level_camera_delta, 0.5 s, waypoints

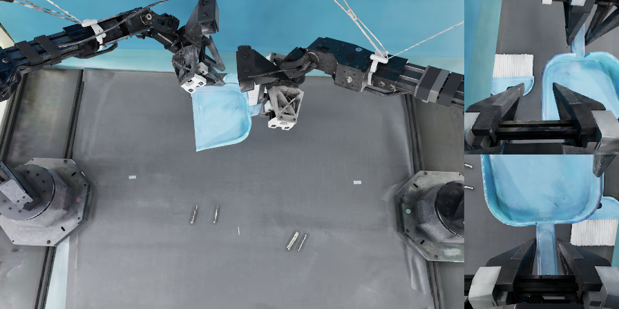R 59 727 374, -41 91 -3, -5 1 100, 24. L -31 709 445, 68 73 -10, 1 -15 -99, 38. Camera 881, -1 94 34, 100 1 0

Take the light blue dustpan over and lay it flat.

R500500501501500500476 L507524494497500503501
